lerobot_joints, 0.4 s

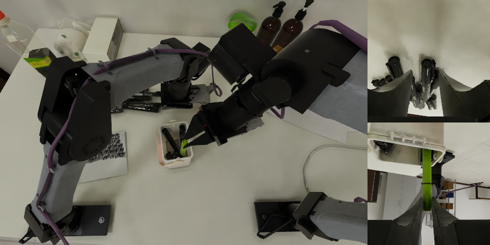R joints 42 87 76 -66 -29 111, 163 -16 206, -16 50 -85, -92 -39 -5, 12. L joints -42 137 113 -66 -10 46, 361 59 26, 12 13 -98, -99 -3 -12, 35. Camera 53 0 564, 39 -1 -92, -2 -100 1
{"right_j1.pos": 41.7, "right_j2.pos": 86.7, "right_j3.pos": 75.9, "right_j4.pos": -65.6, "right_j5.pos": -28.7, "right_j6.pos": 111.1, "right_grip.pos": 13, "left_j1.pos": -41.8, "left_j2.pos": 136.6, "left_j3.pos": 112.8, "left_j4.pos": -66.3, "left_j5.pos": -10.1, "left_j6.pos": 46.0, "left_grip.pos": 41}

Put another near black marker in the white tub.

{"right_j1.pos": 41.6, "right_j2.pos": 86.1, "right_j3.pos": 63.1, "right_j4.pos": -53.2, "right_j5.pos": -27.9, "right_j6.pos": 111.0, "right_grip.pos": 0, "left_j1.pos": -41.6, "left_j2.pos": 137.4, "left_j3.pos": 110.3, "left_j4.pos": -63.5, "left_j5.pos": -9.9, "left_j6.pos": 46.3, "left_grip.pos": 36}
